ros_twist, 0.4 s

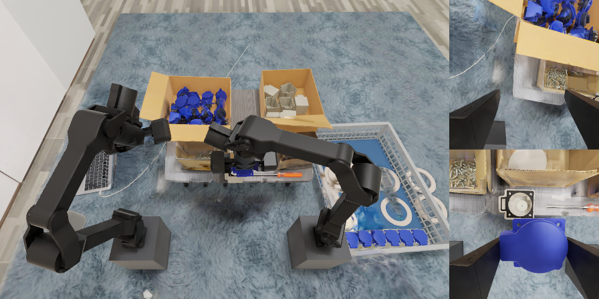R 171 -38 158, 25 -1 -97, 4 -100 2, 59. L 226 246 228, 47 -13 -87, 12 -97 21, 69. Camera -197 15 822, 55 0 -84, 0 -100 0

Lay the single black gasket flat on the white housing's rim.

right_twist: {linear: {x: 0.001, y: 0.020, z: -0.023}, angular: {x: 0.00, y: 0.00, z: 0.00}}
right_gripper: {position: 0.048}
left_twist: {linear: {x: 0.000, y: 0.000, z: 0.000}, angular: {x: 0.00, y: 0.00, z: 0.00}}
left_gripper: {position: 0.068}
